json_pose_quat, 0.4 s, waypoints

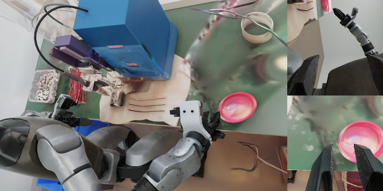R 117 -396 77, 70 -14 -70, 2 -98 22, 25. L 83 14 94, 2 -100 0, -6 -1 100, 61. Camera -3 -550 722, 23 47 -85, 11 -88 -46
{"right": {"position": [0.117, -0.396, 0.077], "rotation": [0.098, 0.920, 0.048, 0.375], "gripper": 0.025}, "left": {"position": [0.083, 0.014, 0.094], "rotation": [0.705, 0.709, -0.014, 0.031], "gripper": 0.061}}

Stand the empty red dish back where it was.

{"right": {"position": [0.105, -0.393, 0.098], "rotation": [0.096, 0.919, 0.041, 0.379]}, "left": {"rotation": [0.705, 0.708, -0.013, 0.030], "gripper": 0.062}}
